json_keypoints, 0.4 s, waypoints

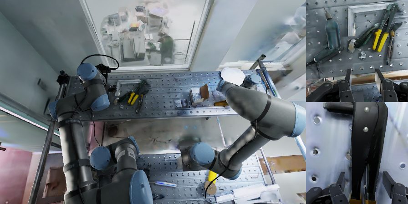R 399 -643 467, 0 0 -100, -99 -17 0, 63. L 366 241 750, 28 -3 -96, -9 -100 0, 42. Camera -117 -4 1531, 46 -2 -89, -4 -100 0
{"right": {"points": [398.2, -642.8, 586.6, 439.5, -636.4, 466.7, 357.6, -650.5, 466.6]}, "left": {"points": [332.9, 243.9, 865.2, 363.4, 209.9, 750.0, 369.0, 271.5, 749.9]}}

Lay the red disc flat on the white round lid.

{"right": {"points": [394.8, -644.8, 616.3, 439.3, -636.2, 496.1, 349.2, -652.3, 496.4]}, "left": {"points": [332.8, 243.8, 865.2, 363.5, 209.9, 750.1, 369.1, 271.5, 750.0]}}
